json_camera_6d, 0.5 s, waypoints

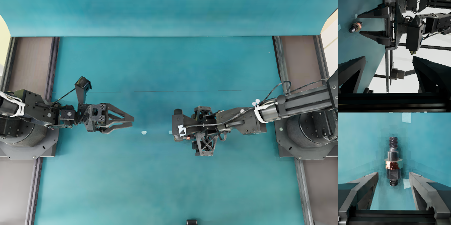R 85 79 789, -29 27 92, 0 -96 28, 41. L -121 24 676, 98 4 21, 22 -27 -94, 64. Camera 808, 1 -27 -96
{"right": {"position": [0.085, 0.079, 0.789], "rotation": [-0.958, -0.081, -0.276, 0.000, -0.960, 0.280], "gripper": 0.041}, "left": {"position": [-0.121, 0.024, 0.676], "rotation": [-0.020, -0.963, 0.270, 0.217, -0.268, -0.939], "gripper": 0.064}}

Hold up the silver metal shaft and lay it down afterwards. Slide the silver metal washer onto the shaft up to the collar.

{"right": {"position": [0.092, 0.062, 0.731], "rotation": [-0.956, -0.080, -0.281, -0.002, -0.960, 0.280], "gripper": 0.042}, "left": {"position": [-0.121, 0.024, 0.676], "rotation": [-0.020, -0.963, 0.270, 0.217, -0.268, -0.939], "gripper": 0.064}}
